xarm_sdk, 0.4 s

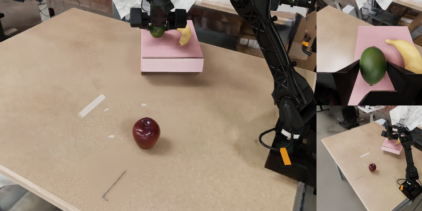R 517 -234 152, 34 -53 -78, -85 -53 -1, 57. Camera 39 628 610, 36 -68 -64, -87 -49 3
arm.set_servo_cartesian([516.8, -233.7, 151.6, -179.5, -39.1, -58.4])
arm.set_gripper_position(605)

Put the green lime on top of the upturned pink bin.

arm.set_servo_cartesian([517.2, -234.0, 146.1, -179.8, -39.5, -58.6])
arm.set_gripper_position(444)
